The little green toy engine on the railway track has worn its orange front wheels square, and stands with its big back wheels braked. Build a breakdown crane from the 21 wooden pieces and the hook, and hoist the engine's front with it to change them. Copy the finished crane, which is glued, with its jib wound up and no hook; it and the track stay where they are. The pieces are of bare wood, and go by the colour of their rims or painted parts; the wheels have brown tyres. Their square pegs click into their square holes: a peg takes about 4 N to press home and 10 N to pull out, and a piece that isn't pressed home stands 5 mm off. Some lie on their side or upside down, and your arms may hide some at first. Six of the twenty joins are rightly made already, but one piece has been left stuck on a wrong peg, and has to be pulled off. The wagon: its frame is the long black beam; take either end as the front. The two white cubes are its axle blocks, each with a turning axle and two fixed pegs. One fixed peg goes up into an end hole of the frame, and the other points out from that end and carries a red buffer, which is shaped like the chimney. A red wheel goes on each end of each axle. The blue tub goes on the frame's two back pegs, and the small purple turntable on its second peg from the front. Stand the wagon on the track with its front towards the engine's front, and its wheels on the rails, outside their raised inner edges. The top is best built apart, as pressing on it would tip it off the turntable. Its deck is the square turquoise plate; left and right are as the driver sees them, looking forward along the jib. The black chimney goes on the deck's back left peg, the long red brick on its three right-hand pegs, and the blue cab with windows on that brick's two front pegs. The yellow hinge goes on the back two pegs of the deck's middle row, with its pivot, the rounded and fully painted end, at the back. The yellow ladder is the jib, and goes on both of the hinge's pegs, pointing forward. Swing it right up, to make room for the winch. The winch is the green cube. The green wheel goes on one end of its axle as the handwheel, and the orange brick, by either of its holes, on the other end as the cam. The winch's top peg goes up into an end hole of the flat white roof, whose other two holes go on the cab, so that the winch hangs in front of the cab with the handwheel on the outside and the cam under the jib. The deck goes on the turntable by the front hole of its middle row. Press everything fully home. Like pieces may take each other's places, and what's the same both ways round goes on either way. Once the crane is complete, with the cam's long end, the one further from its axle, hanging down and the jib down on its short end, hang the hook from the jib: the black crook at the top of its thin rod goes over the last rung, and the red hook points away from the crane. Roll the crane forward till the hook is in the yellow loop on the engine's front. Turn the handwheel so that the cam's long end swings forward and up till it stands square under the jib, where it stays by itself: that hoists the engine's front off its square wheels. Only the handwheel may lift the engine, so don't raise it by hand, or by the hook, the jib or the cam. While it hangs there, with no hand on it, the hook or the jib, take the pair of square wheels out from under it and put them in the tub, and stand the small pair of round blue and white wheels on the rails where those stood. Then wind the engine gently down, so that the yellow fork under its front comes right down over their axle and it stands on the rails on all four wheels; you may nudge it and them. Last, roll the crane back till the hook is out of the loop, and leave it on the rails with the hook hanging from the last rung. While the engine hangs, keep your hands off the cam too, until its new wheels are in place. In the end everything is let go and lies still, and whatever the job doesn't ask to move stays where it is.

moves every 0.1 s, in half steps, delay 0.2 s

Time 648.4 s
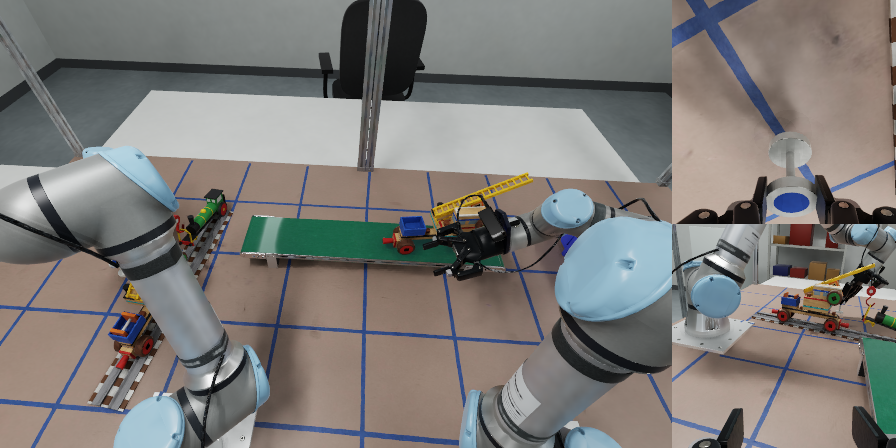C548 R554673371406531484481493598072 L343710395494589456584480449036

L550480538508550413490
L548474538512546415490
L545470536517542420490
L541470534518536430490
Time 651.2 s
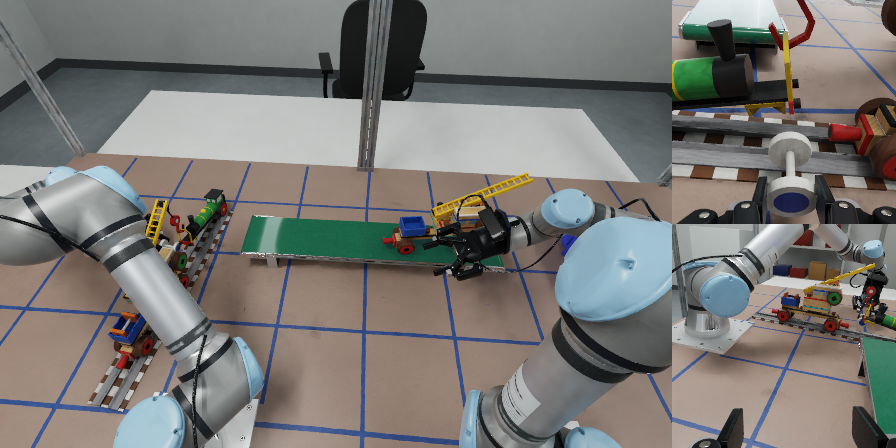C548 R554673371406531484481493598072 L369716417584551479481491402036

L502504504506500495490
hold
hold
hold
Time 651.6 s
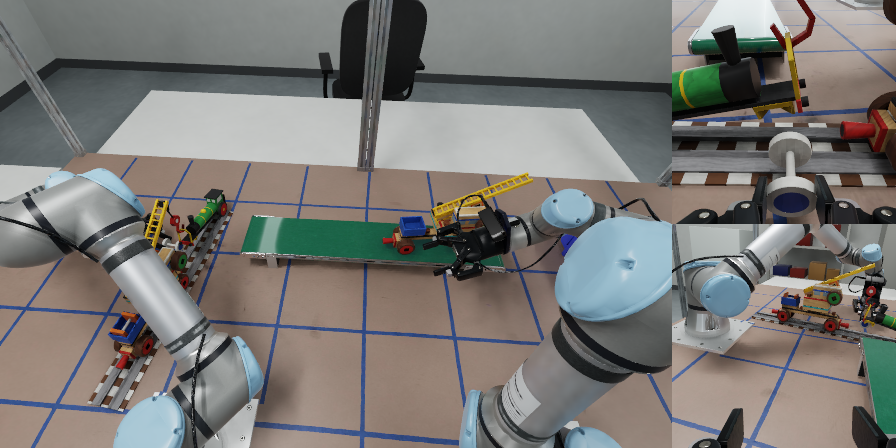C548 R554673371406531484481493598072 L369717418587547483481499402036

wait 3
L508508497
L518516496
L518516496
L530512495
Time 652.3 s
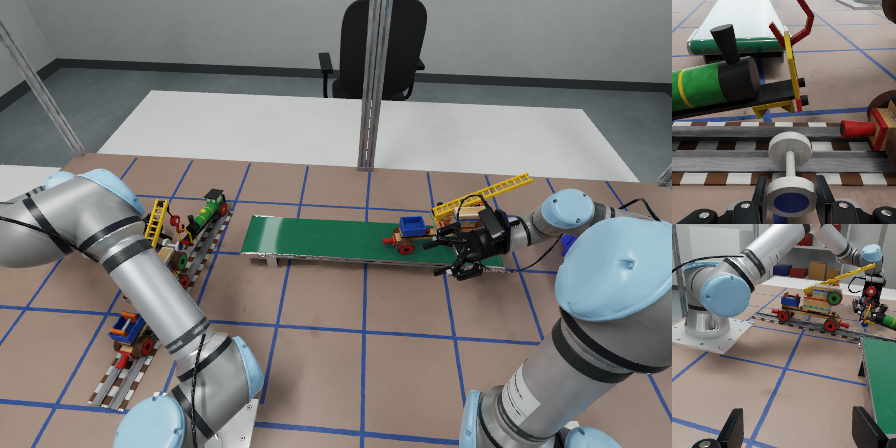C548 R554673371406531484481493598072 L369717418587547483481499402036

L536506495
L542502494
L538500495
L542498494
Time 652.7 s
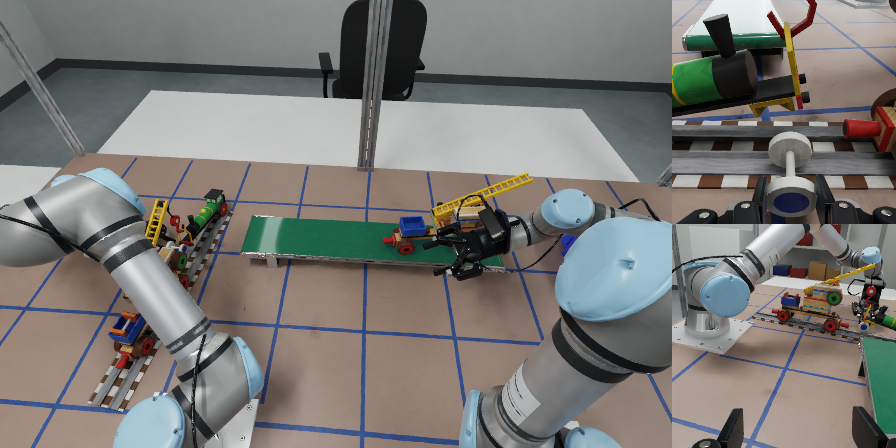C548 R554673371406531484481493598072 L372720417587547482481499402036

L544498494
L546496494
L546496494
L536496495
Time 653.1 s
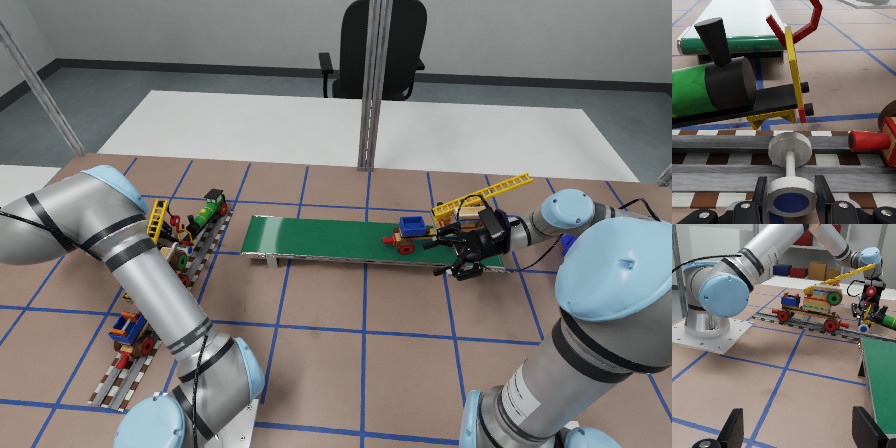C548 R554673371406531484481493598072 L377720417587547482481499402036

L532498497
L530498499
L524502502
L520506504
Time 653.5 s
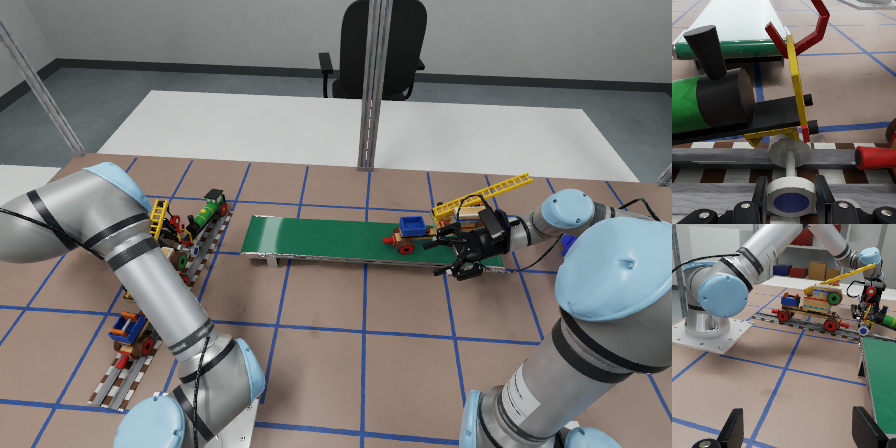C548 R554673371406531484481493598072 L381720416587547482481499402036

L516508505
L512508505
L508506503500498500517
L506504501500498500517
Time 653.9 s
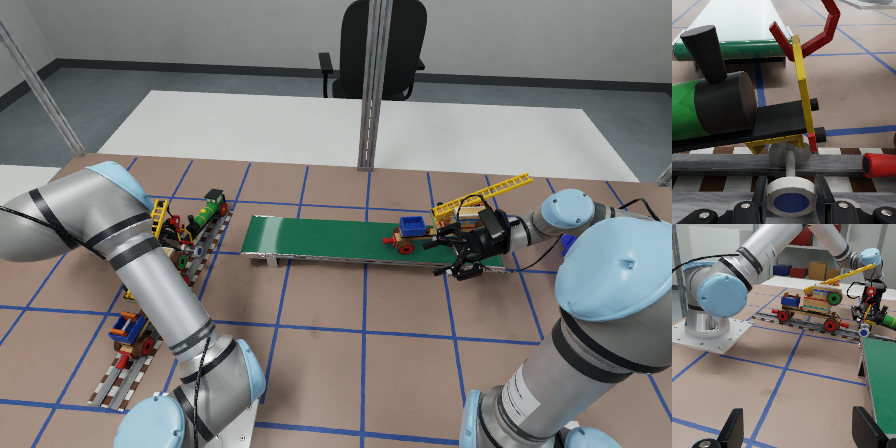C548 R554673371406531484481493598072 L384721416586547482481499402036

L504504502500498500517
L502502502500500500517
L502502502500500500516
hold
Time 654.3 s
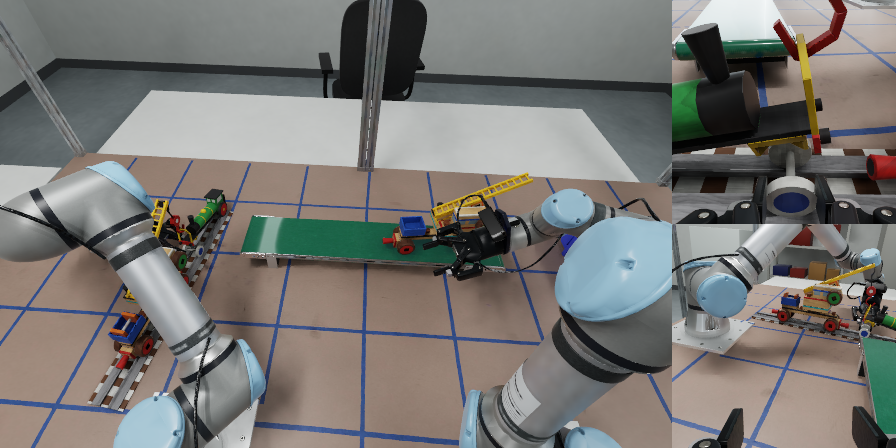C548 R554673371406531484481493598072 L384721417586547483481499402043

hold
hold
hold
hold
hold
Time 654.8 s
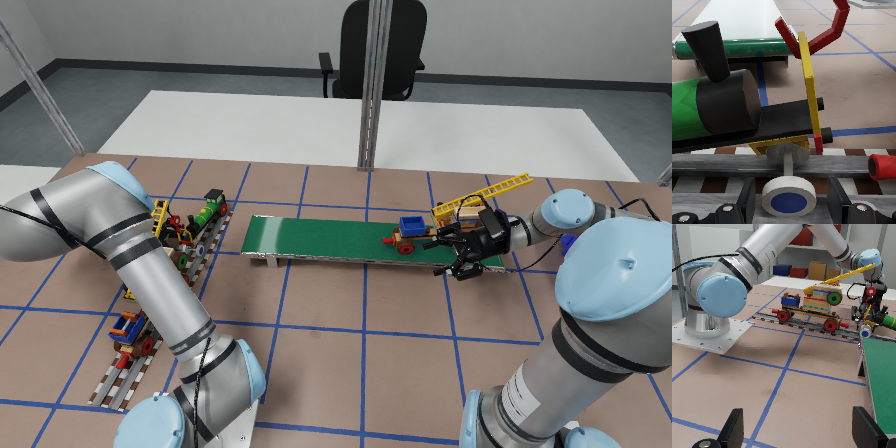C548 R554673371406531484481493598072 L385721417587547483481499402052

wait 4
L498500498
L496500500
L492496501
L488494501
L484492501
L482492502
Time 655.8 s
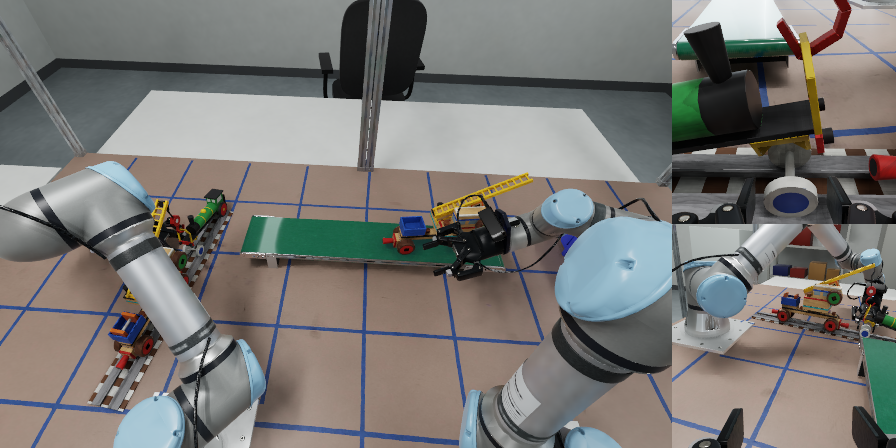C548 R554673371406531484481493598072 L384721417587547483481499402052

L484492501
L484492501
L486494501500500500520
L486494501500500500520
